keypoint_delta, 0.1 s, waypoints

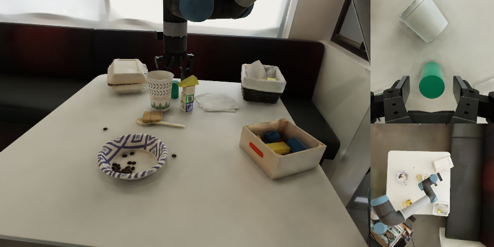R -27 291 757, 0 100 0, 93 0 36, 50. Camera 355, 2 52 85, 100 -3 0

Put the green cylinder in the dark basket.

R502500500536500515462500486
